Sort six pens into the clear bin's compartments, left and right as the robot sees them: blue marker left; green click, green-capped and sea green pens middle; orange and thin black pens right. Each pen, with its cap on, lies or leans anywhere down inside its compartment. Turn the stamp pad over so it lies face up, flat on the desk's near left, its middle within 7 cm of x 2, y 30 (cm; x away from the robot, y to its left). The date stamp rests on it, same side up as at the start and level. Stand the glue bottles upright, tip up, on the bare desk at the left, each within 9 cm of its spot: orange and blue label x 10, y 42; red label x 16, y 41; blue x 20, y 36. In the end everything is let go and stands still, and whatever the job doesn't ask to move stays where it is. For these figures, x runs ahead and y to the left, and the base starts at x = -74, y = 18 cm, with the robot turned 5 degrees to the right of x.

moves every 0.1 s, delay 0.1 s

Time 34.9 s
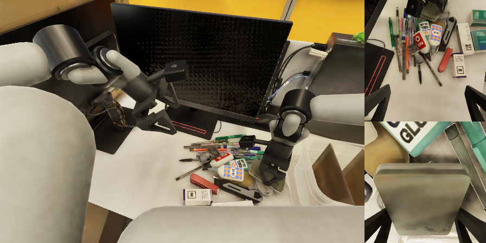C546 R568631316498597475556522580069e608532280 L498579328564577496494500400090e410528262

R500500500500500500495
R499488504500500500495
R498477508500500500505
R497469512
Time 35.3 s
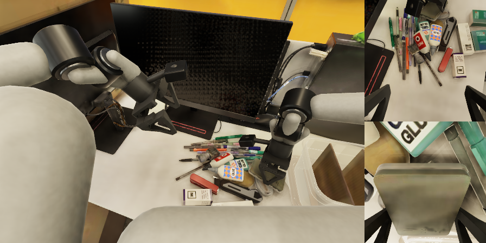C546 R568629316497597475555522580069e608531280 L498579328564577496494500400090e410528262

R496468512
R498481507
R498493503
R499499499
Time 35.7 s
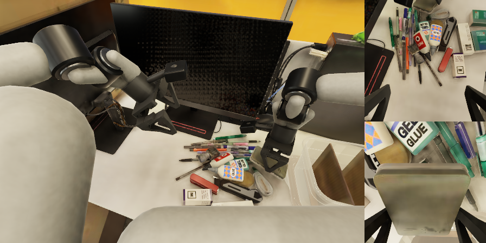C546 R567620320497597477555521581069e607526280 L498579328564577496494500400090e410528262

R499499498
R500499498
R500499498
hold
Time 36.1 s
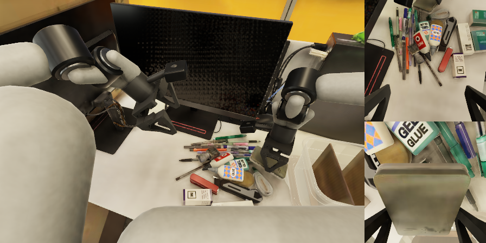C546 R567620320497597476555521580069e607526280 L498579328564577496494500400090e410528262

hold
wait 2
R492490501503499507500 L503501499500500495491
R485481502507497513500 L506502498500500491491
R484475505509497516500 L505505498499499490495
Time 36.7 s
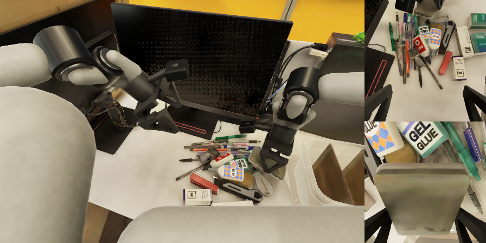C546 R564618319492597477553524582069e608524278 L500579327567574495492501400083e410528262

R487474506509498516500 L504506498498499490500
R485477505509497516500 L504506497498499490500
R484479504509497516500 L505505497498498490500e501496497
R483482503509497516500 L505505498498498490500e502496497
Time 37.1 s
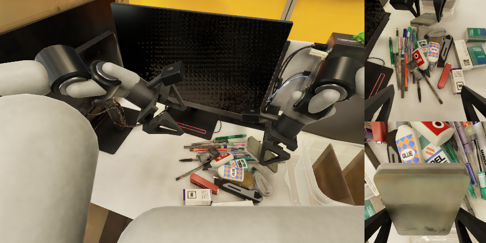C546 R557609320470595488543525587069e613518268 L503580326578563494491501400080e409528260

R483484503509497516500 L504501501500499490500
R482487502509497516500 L505499502501499490500
R481490500508497516500 L505503500500499490500
R482491499507497516500 L505505498498499490500
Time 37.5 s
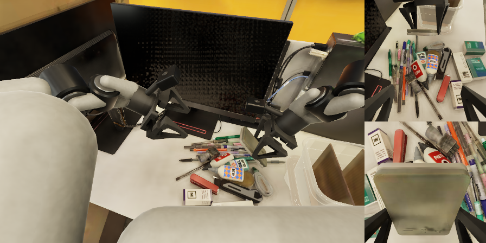C546 R548601322447585498531521593069e615515259 L505580325586550494492502400080e409529260

R482492499507497517500 L505505498498498489500
R481494498507497517500 L506504498498498489500
R480495497507497516500 L506504498498499489500e502508503
R480495498508497516500 L507504498498499489500e502509504
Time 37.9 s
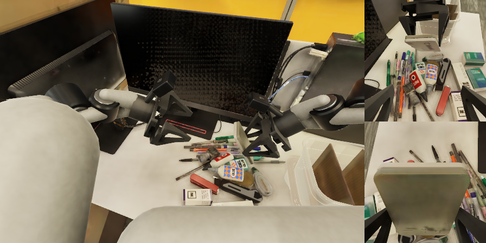C546 R541598322430572503523518596069e616516256 L507582323592538493493500400080e409532260

R481494499508497516500 L507500501501499490500
R482496500508498516500 L507498501501499489500
R483496501508498516500 L506504498499499489500
R485498500508498514500 L505505499499499490500
